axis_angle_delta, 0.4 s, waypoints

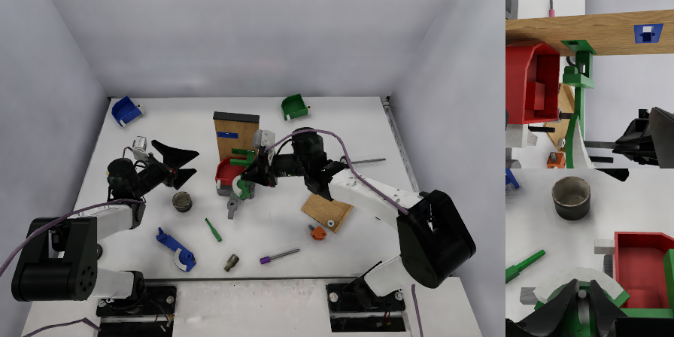R 285 15 183, 11 96 -25, 99 -11 -1, 8. L 341 167 160, 74 -65 -14, 0 -22 98, 92. Camera -109 9 852, 53 -2 -85, -2 -100 1

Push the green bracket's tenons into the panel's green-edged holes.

right position: 0.4 0.0 0.2; rotation: 0.95 -0.13 0.29 0.6; gripper: 0.0
left position: 0.0 0.0 0.0; rotation: -0.04 0.77 -0.64 0.4; gripper: 9.3
